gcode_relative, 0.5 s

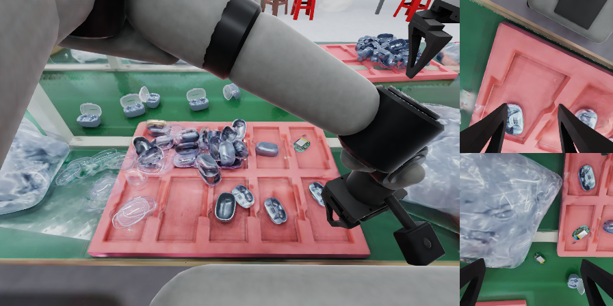R 409 -272 290, 0 -1 -100, 0 100 -1, 89. L 268 -142 86, 6 0 -100, -41 91 -3, 46. Base. Camera 64 60 455, 70 0 -72, 1 -100 0

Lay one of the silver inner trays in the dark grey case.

T1 G91 G1 X0.0 Y0.0 Z0.0 A0.0 B0.0 C0.0 S89.1
T2 G91 G1 X0.0 Y0.0 Z0.0 A0.0 B0.0 C0.0 S46.8
M100 (base) 24.3 -2.8 0.0
